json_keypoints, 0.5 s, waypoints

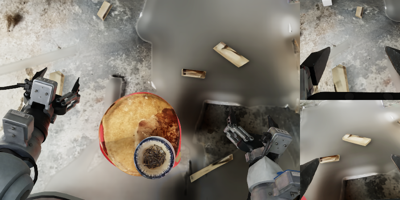R 419 -216 222, 80 12 -59, 15 -99 0, 101. L 347 252 171, 77 5 -64, 6 -100 0, 79. Camera 271 106 835, 14 -12 -98, 33 -93 16
{"right": {"points": [322.9, -230.4, 292.0, 410.3, -156.2, 221.7, 428.0, -276.3, 221.8]}, "left": {"points": [254.7, 246.5, 247.2, 350.1, 202.9, 170.6, 343.9, 301.9, 170.7]}}

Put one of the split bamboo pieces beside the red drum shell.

{"left": {"points": [205.3, 264.7, 183.2, 299.8, 238.4, 98.8, 276.6, 332.5, 99.2]}}
